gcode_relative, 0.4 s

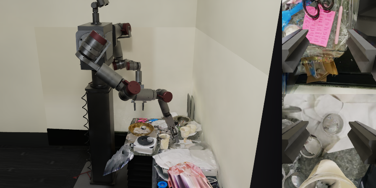R 492 -187 61, 33 9 -94, 31 -95 2, 52. L 204 201 97, 3 -20 -98, -99 -11 0, 51. Camera 416 -1780 955, -9 93 -34, 100 10 0

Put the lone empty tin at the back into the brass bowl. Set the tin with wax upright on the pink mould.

T1 G91 G1 X-1.0 Y-1.9 Z-0.8 A-0.4 B0.1 C0.4 S53.8
T2 G91 G1 X0.0 Y0.0 Z0.0 A0.0 B0.0 C0.0 S52.1
